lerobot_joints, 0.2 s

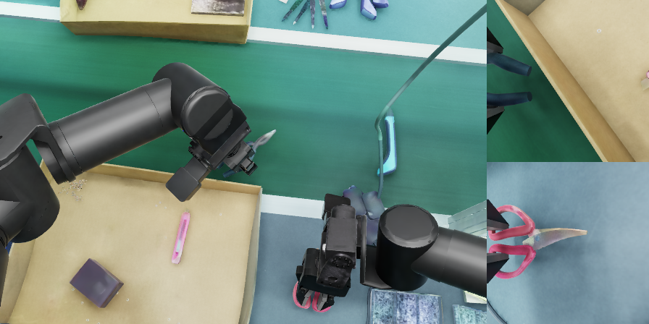R joints -53 -46 95 -109 -160 18 -75, 193 -116 47, -42 5 -91, -13 -99 0, 24. L joints -64 22 -81 -73 -86 -64 -31, 457 56 51, 18 -14 -97, 61 79 0, 53. Camera 155 11 860, 34 4 -94, 11 -99 0
{"right_j1.pos": -53.2, "right_j2.pos": -46.1, "right_j3.pos": 94.6, "right_j4.pos": -108.8, "right_j5.pos": -160.0, "right_j6.pos": 18.3, "right_j7.pos": -74.6, "right_grip.pos": 23, "left_j1.pos": -64.4, "left_j2.pos": 21.8, "left_j3.pos": -81.1, "left_j4.pos": -72.5, "left_j5.pos": -86.0, "left_j6.pos": -63.6, "left_j7.pos": -30.7, "left_grip.pos": 50}

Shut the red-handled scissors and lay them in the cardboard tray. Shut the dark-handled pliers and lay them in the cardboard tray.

{"right_j1.pos": -53.2, "right_j2.pos": -46.1, "right_j3.pos": 94.6, "right_j4.pos": -108.8, "right_j5.pos": -160.0, "right_j6.pos": 18.3, "right_j7.pos": -74.6, "right_grip.pos": 4, "left_j1.pos": -65.3, "left_j2.pos": 27.0, "left_j3.pos": -76.2, "left_j4.pos": -80.7, "left_j5.pos": -73.4, "left_j6.pos": -66.6, "left_j7.pos": -43.9, "left_grip.pos": 30}
